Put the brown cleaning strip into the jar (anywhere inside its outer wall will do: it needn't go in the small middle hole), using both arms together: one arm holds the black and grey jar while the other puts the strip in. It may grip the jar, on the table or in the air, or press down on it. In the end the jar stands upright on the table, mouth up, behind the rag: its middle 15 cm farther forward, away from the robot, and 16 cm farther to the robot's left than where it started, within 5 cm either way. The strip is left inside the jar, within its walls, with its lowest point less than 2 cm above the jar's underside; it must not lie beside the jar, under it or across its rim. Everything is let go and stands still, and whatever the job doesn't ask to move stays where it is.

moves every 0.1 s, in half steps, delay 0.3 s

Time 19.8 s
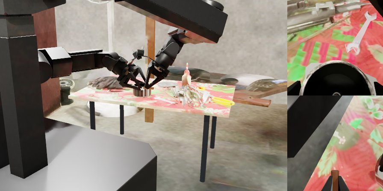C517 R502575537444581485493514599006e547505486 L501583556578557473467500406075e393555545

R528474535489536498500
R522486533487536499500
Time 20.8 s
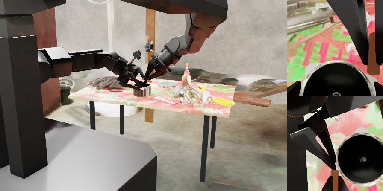C517 R501574550432573504547539579006e545493492 L501583556578557473467500406075e393555545

R500484524496514502500
R499486516500506500500
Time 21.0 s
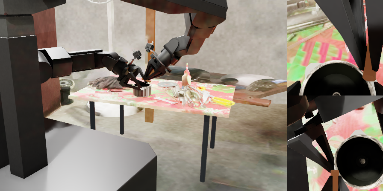C517 R501574551432573506550541576006e545493493 L501583556578557473467500406075e393555545

R498488517501506499500e503500497
R497486519500508500500e504502496
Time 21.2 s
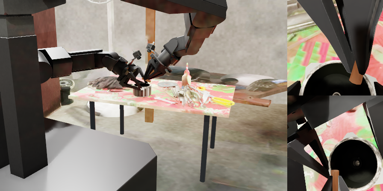C517 R501574553431572508554544571006e544493493 L501583556578557473467500406075e393555545

R494482516502506504500
R496494502
